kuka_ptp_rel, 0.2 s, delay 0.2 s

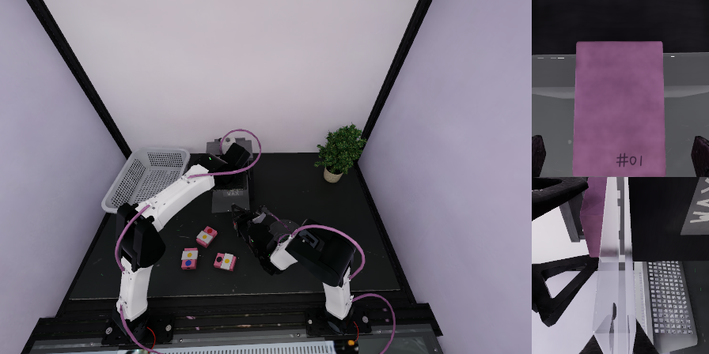R joints 51 109 37 73 21 91, 341 25 150, 86 51 0, 0 0 -100, 8. L joints -38 120 117 -61 -21 -36, 430 42 184, 53 2 -84, 5 -100 0, 80. Camera -113 -54 847, 65 -4 -76, -4 -100 2

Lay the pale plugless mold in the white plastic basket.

R: GRIP(0.0)
L: PTP_REL {A1 -0.02, A2 0.11, A3 0.19, A4 -0.09, A5 -0.01, A6 -0.02}
L: GRIP(80.2)
